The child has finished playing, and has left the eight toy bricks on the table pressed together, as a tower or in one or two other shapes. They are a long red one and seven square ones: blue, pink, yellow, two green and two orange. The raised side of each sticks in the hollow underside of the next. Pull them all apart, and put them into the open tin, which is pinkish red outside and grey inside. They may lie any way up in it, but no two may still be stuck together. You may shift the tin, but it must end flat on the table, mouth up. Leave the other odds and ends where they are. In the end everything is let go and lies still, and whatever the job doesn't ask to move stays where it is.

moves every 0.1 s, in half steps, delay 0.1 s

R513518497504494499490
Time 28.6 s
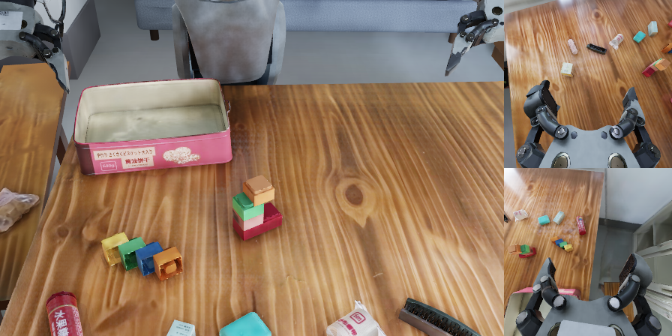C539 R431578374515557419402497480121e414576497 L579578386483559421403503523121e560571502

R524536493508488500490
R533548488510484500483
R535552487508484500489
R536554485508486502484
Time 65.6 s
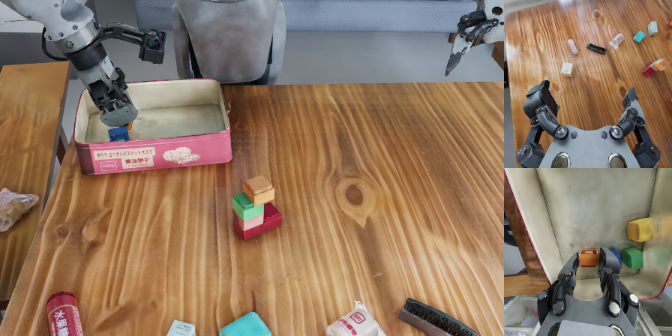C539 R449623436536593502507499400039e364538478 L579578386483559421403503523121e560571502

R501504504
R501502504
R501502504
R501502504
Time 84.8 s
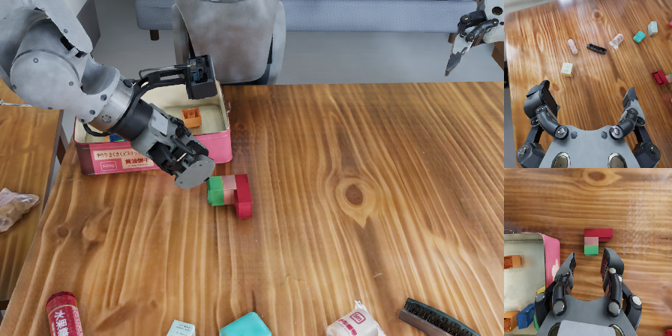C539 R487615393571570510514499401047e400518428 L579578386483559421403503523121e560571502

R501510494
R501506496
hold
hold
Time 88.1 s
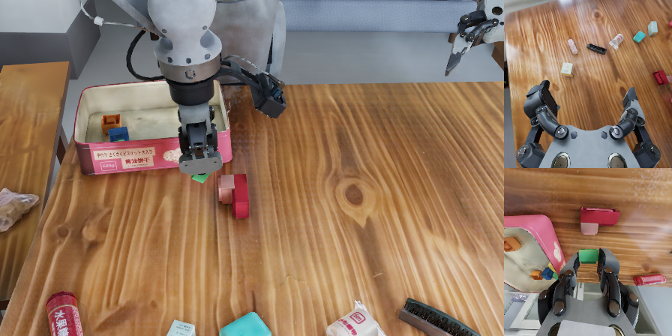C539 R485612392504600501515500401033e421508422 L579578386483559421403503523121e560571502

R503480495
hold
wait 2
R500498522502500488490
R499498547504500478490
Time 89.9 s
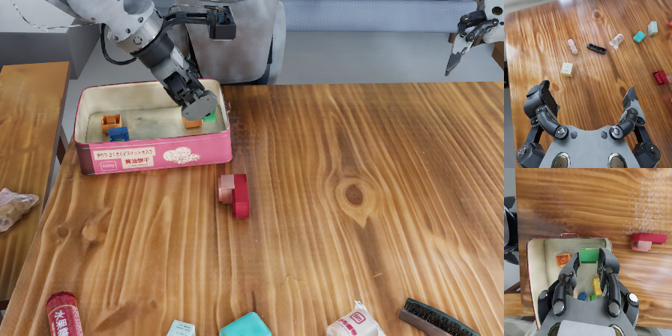C539 R485611426556583509517499402033e384517437 L579578386483559421403503523121e560571502

R500532502503500486490
R495536503504502489490
R497530504504502491490
R495520503
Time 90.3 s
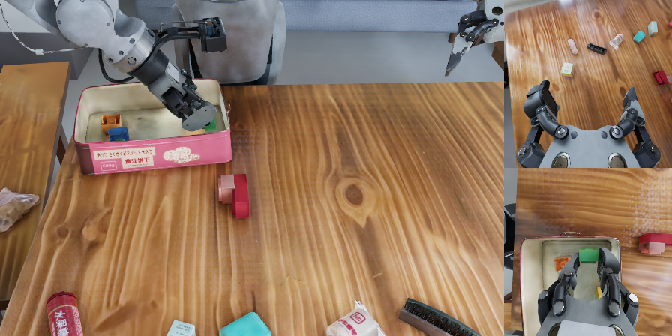C539 R485617427563577510517499402033e383522439 L579578386483559421403503523121e560571502

R497516504501500496490
R500516502502498492490
R497520504502500490490
R498518502502500490490
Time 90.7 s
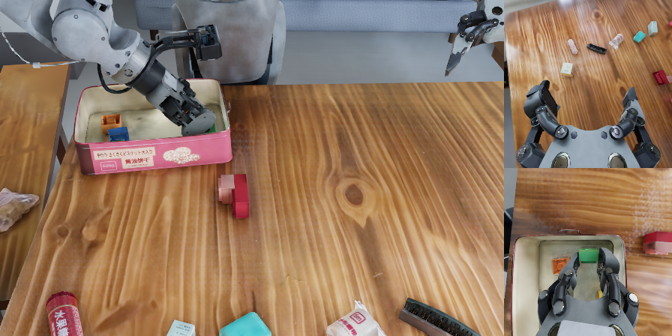C539 R485619427567573511517499402033e383524440 L579578386483559421403503523121e560571502

R497518504502500492490
R496516501501500496514
R497512504502500500511
R500506502500500500508
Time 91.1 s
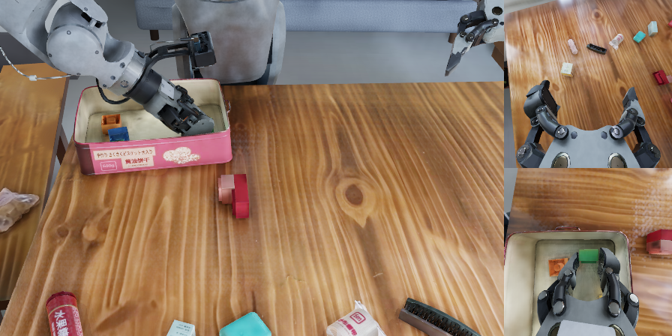C539 R485622427570570511517499402039e383527441 L579578386483559421403503523121e560571502

R502504502
hold
hold
hold
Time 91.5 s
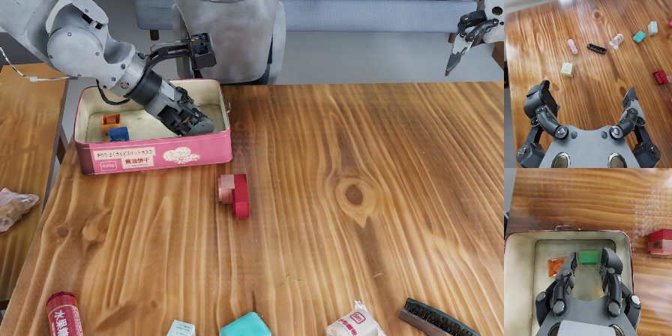C539 R485623428570570511517499402043e382526441 L579578386483559421403503523121e560571502

hold
R500470500
R500440500
R501410494
R502400488
R513430464496502509505
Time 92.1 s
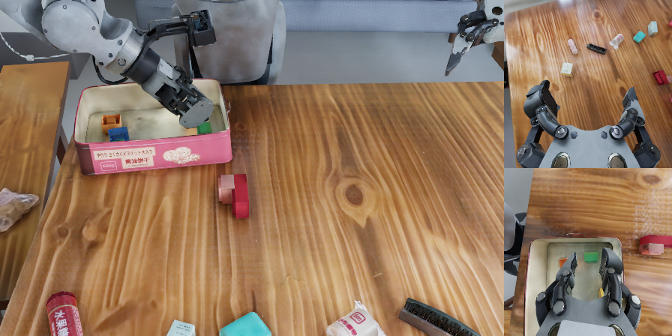C539 R485611429570570512518500402043e380522441 L579578386483559421403503523121e560571502

R522464443496502520505e526486473
R531482437495500524508e547494459
R534490435495502525506
R534494435493502525508
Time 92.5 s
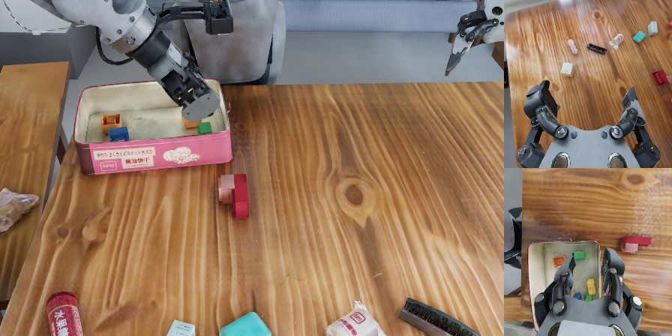C539 R488605419559580510515501401051e384518437 L579578386483559421403503523121e560571502

R534492433493500525505
R534494435495502525508
R535492436495502525506
R534492435494500527508
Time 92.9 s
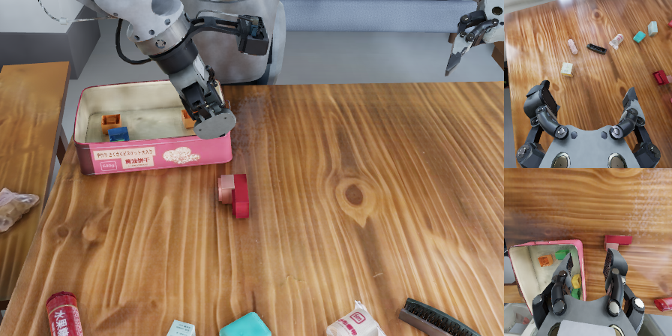C539 R493606406542591507513501401060e399515428 L579578386483559421403503523121e560571502

R534492433494500527506e587500475
R535498436495502525508e589510481
R537508446496502522506
R524508470497500514500
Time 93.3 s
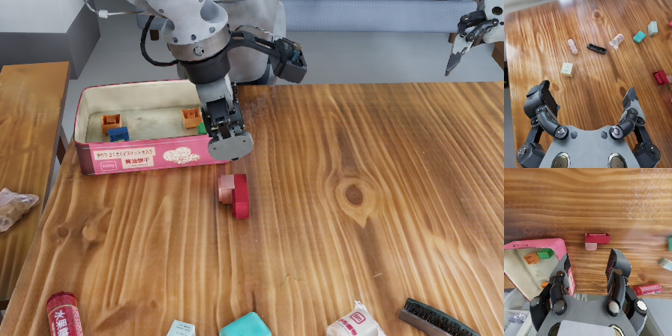C539 R498606393523597503511501401070e415515423 L579578386483559421403503523121e560571502

R515520489498500512506
R503534496499502516505
R502536498499502516500
R504528499500500512500
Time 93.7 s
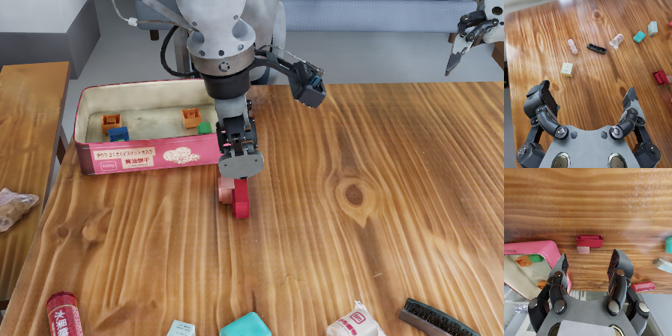C539 R500611389513599501510500401076e426517423 L579578386483559421403503523121e560571502

R502522500500500510505
R502518502500500510505
R502516502500500508500
R502514502498502508500
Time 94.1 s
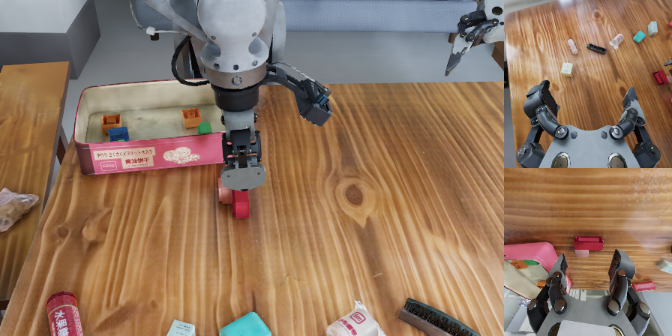C539 R500615389505600500510500401081e433519423 L579578386483559421403503523121e560571502

R499516504498502508500
R501516504500500508500
R500510502501500506500
R502504502
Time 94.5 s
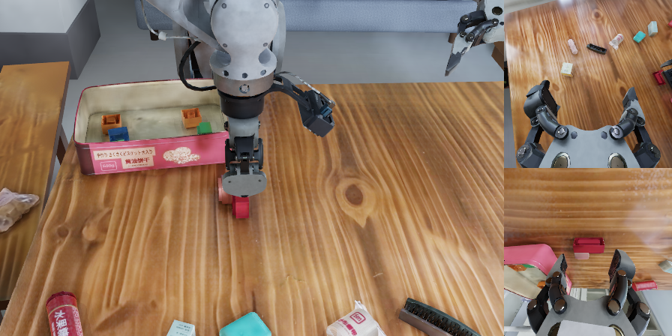C539 R500618389500600500509500400081e436520424 L579578386483559421403503523121e560571502

hold
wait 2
R500518500
R500538500
R500546502
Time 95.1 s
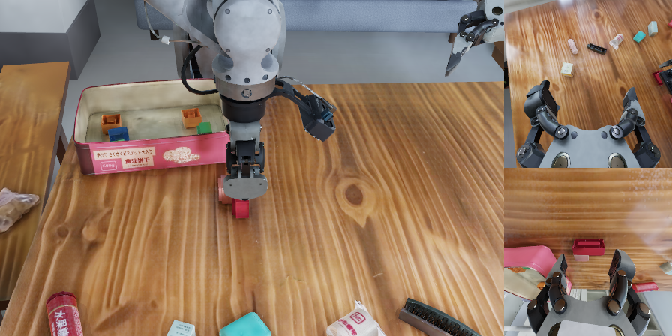C539 R500620389499600500509500400081e438522425 L579578386483559421403503523121e560571502

R501544504500498500500
R502526502500498500469
R500510502500500500469
R500500498500500500480
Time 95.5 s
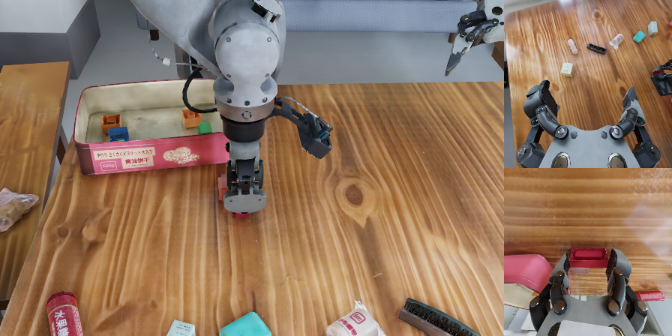C539 R500627390499600500510500400069e440526426 L579578386483559421403503523121e560571502

R500500498500500500482
R500500500500500500482
R500500500500500500482
R504498501501500484490
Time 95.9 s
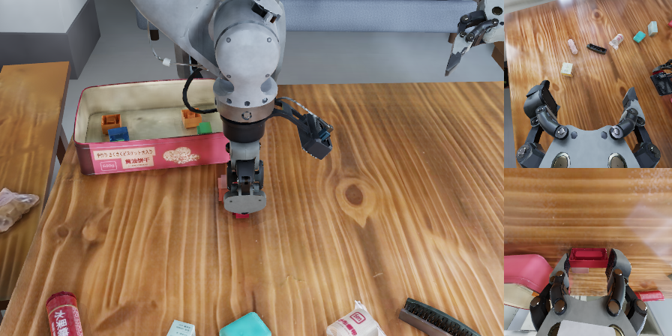C539 R500627389499600500510500400069e439526426 L579578386483559421403503523121e560571502

R506496501503500466490
R500494500504500460490
R496494499504502460490
R494494499504502462490e421522508
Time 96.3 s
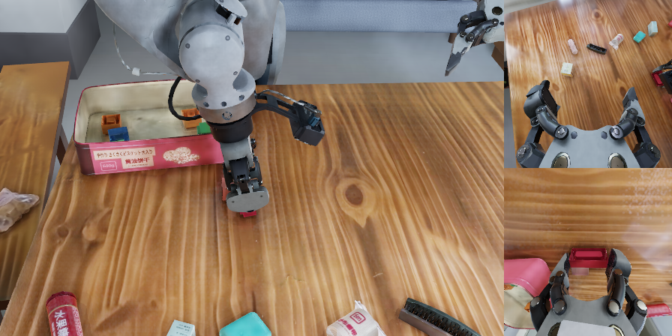C539 R503626390522597502511499401069e429526425 L579578386483559421403503523121e560571502

R494496499506502462490e428528514
R498496500506502458490
R496496499504502460490
R502494498506502462490
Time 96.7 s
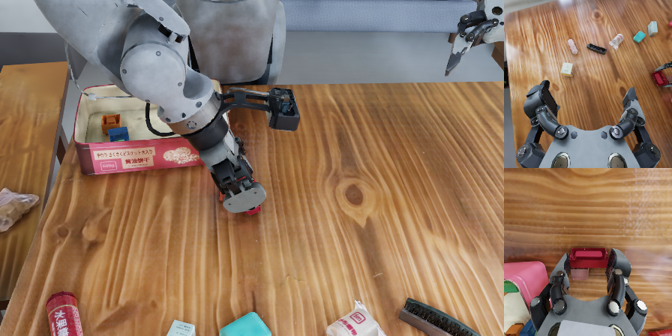C539 R504624390550587504511499401069e416530427 L579578386483559421403503523121e560571502

R512492500506502462490
R511466498502502480490
R504444499
R507412493
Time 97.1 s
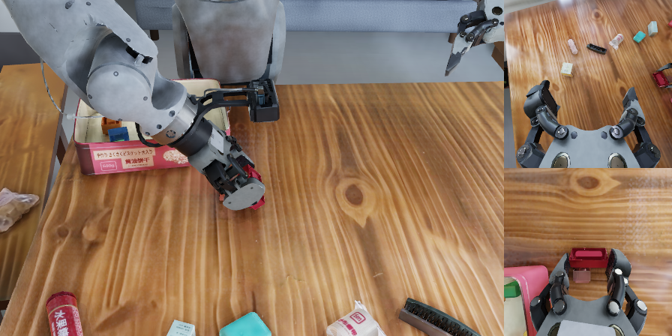C539 R505620391565576507510500401069e409533429 L579578386483559421403503523121e560571502

R500404490e461470500
R498440489e473486503
R502474492
R498496498
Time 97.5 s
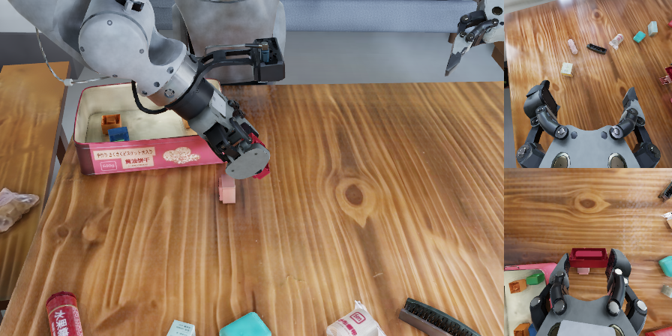C539 R506607390566575506510499401069e404528429 L579578386483559421403503523121e560571502

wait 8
R484500519499500504490
R466500538498500510490
R455502550499498514490
R452502554499498514490
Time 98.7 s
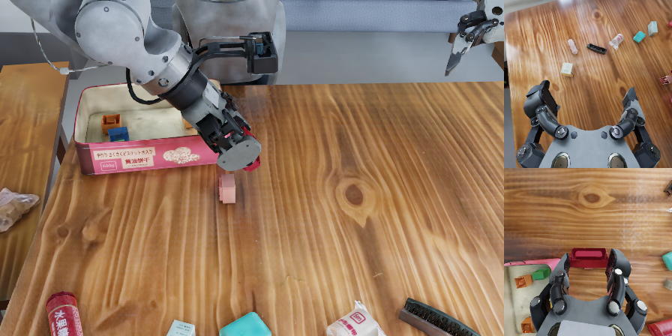C539 R502606395562578505510499401069e400526430 L579578386483559421403503523121e560571502

R452502554499498514490
R450502555500496512490
R450502553498498512490e456496526
R448502553497498514490e458500526
